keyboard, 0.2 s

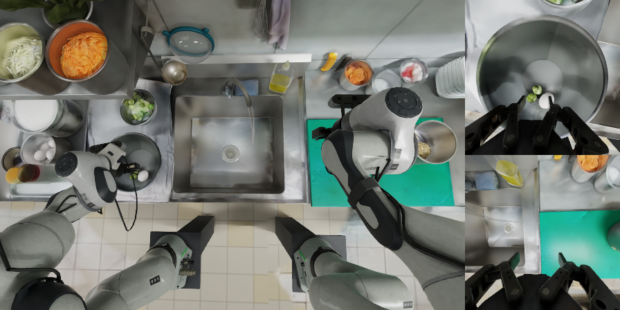R 304 777 154, -1 100 0, 100 1 -1, 88. L -479 929 51, 1 100 1, 98 -1 19, 56. Camera 1018, -5 99 12, 100 5 0

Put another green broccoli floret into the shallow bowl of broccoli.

R> x1 L> x1
